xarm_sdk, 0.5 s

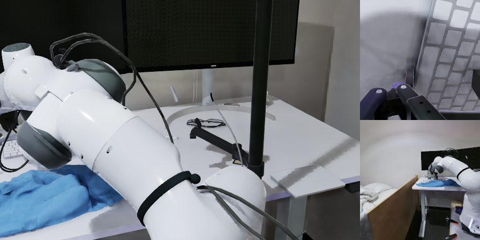R 701 447 17, 30 -2 -95, 82 51 25, 66. Camera -534 81 567, 93 -5 -36, -5 -100 0
arm.set_servo_cartesian([701.1, 447.0, 17.2, 165.2, 9.7, 119.4])
arm.set_gripper_position(634)

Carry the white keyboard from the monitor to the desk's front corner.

arm.set_servo_cartesian([711.3, 451.7, 32.7, 157.0, 17.8, 121.0])
